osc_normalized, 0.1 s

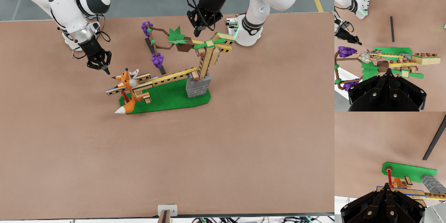R 355 -261 222, 38 30 -88, -48 87 9, 0. L 360 136 475, 7 -24 -97, -24 94 -25, 1. Camera 867 30 1046, -34 -1 -94, 2 100 -2

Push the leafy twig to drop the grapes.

[0.002, 0.000, 0.012, 0.001, -0.003, 0.000, 0.99, 0.000, 0.000, 0.000, 0.000, 0.000, 0.000, 1.00]
